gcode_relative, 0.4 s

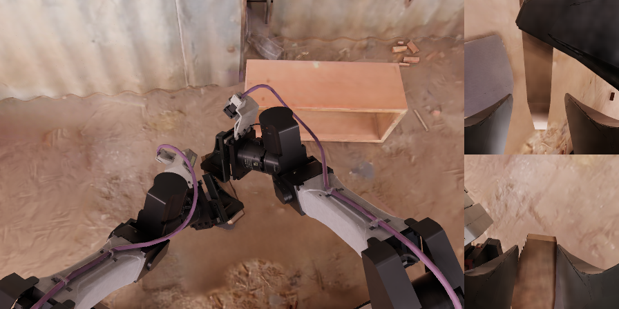R 337 41 133, 42 80 -42, 68 -59 -45, 41. L 255 7 75, 58 -63 -52, -8 -68 73, 57. Camera -1 6 864, 43 -1 -90, 0 -100 1

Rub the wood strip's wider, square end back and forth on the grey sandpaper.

T1 G91 G1 X0.0 Y0.0 Z0.0 A0.0 B0.0 C0.0 S0.0
T2 G91 G1 X0.2 Y0.2 Z-1.7 A0.2 B0.3 C0.2 S13.7
